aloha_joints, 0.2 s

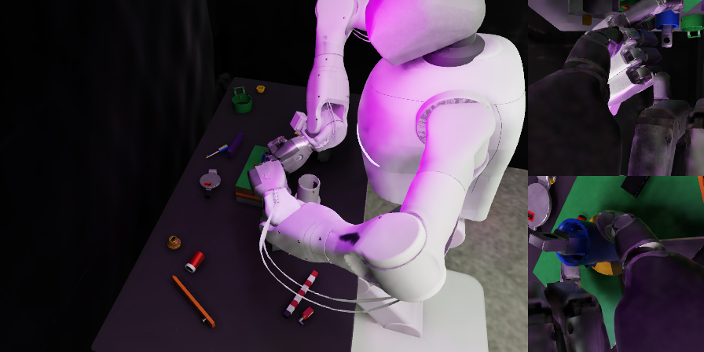R joints 101 -11 -42 107 -136 38 -34, 422 5 110, 80 -33 -50, -37 -93 3, 30, tips -50 -74 200, -47 -113 199, -28 -77 98, -6 -78 91, 12 -85 82. L joints 87 -73 -23 106 -102 -33 25, 375 129 180, 13 -65 -75, 71 -47 53, 43, tips -51 71 198, -49 123 198, -26 79 99, -6 81 93, 13 87 83. Camera 227 890 994, 16 -67 -72, -97 -22 0
[1.512, -1.274, -0.400, 1.857, -1.787, -0.581, 0.444, 0.45, -0.051, 0.071, 0.198, -0.049, 0.123, 0.198, -0.026, 0.079, 0.099, -0.006, 0.081, 0.093, 0.013, 0.087, 0.083, 1.767, -0.194, -0.730, 1.876, -2.367, 0.664, -0.597, 0.32, -0.050, -0.074, 0.200, -0.047, -0.113, 0.199, -0.028, -0.077, 0.098, -0.006, -0.078, 0.091, 0.012, -0.085, 0.082]

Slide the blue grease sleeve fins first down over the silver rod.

[1.512, -1.274, -0.400, 1.857, -1.787, -0.581, 0.444, 0.47, -0.051, 0.071, 0.198, -0.049, 0.122, 0.198, -0.026, 0.079, 0.099, -0.006, 0.081, 0.093, 0.013, 0.087, 0.083, 1.767, -0.191, -0.730, 1.875, -2.367, 0.666, -0.596, 0.36, -0.050, -0.074, 0.200, -0.047, -0.113, 0.200, -0.028, -0.077, 0.098, -0.006, -0.078, 0.091, 0.012, -0.085, 0.082]
